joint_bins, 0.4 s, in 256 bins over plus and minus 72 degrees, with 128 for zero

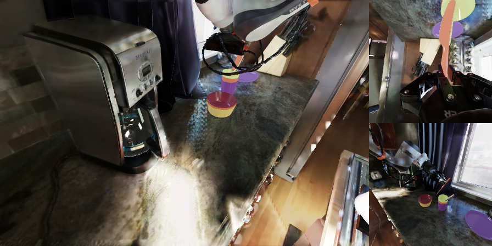R joints -15 9 19 -112 -69 102 117, 592 -190 266, 5 -88 -47, 100 7 -3, 18. Camera 258 541 428, 52 -60 -61, -75 -67 1

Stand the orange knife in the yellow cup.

129 133 127 133 124 123 129 0
